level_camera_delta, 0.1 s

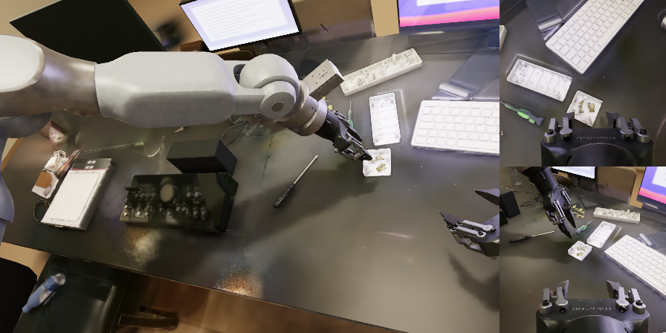R 112 552 230, -31 64 71, 92 0 40, 61. L -9 609 413, 40 91 9, 23 0 -97, 52. Camera 710, -35 76 55, 91 41 0

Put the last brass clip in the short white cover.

R500500500500500500501 L488456492500501500529
